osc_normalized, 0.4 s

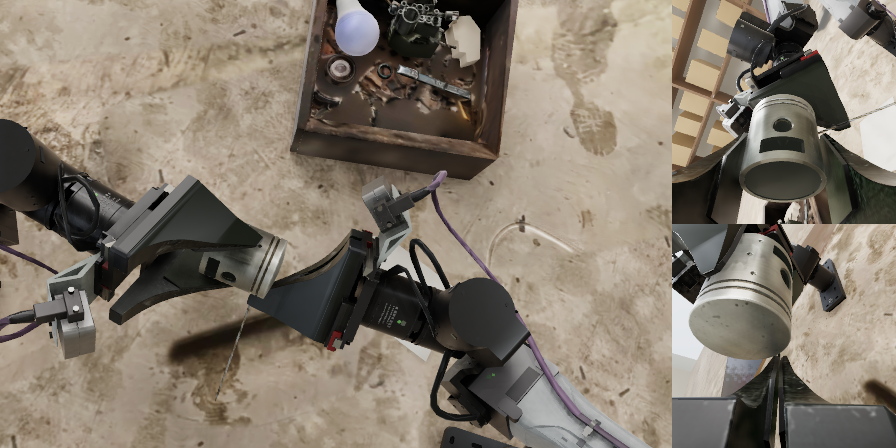R 90 -10 255, 2 100 -3, 56 -3 -83, 1. L 106 26 297, -21 -97 9, -45 2 -90, 57. Camera 11 3 866, 27 -9 -96, 30 -94 17

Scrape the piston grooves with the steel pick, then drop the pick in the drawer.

[-0.019, 0.000, 0.054, 0.000, 0.419, 0.002, 1.00, -0.006, -0.002, -0.023, -0.004, -0.358, -0.027, 0.64]
